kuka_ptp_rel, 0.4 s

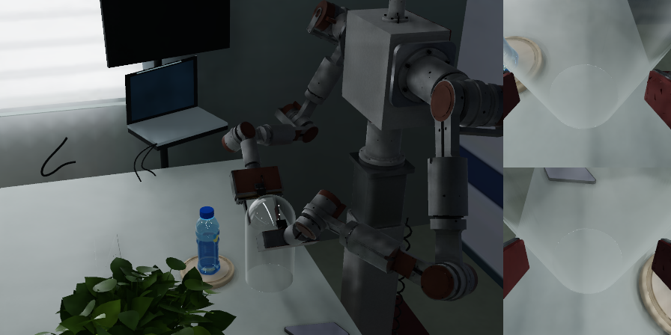R joints 115 -81 -116 -84 63 79 -63, 358 -18 165, 1 76 -65, 100 -1 1, 84. L joints -100 -60 145 -115 -55 52 40, 358 131 169, 1 -77 -63, -100 -1 0, 84. Torso joints 168. Base. Camera 788 1541 1128, -22 -87 -44, -97 24 0

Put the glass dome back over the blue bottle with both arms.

R: PTP_REL {A1 0.23, A2 -0.18, A3 0.19, A4 0.32, A5 -0.33, A6 0.18, A7 -0.38}
R: GRIP(84.0)
L: PTP_REL {A1 -0.28, A2 -0.26, A3 -0.09, A4 0.19, A5 -0.13, A6 0.15, A7 0.10}
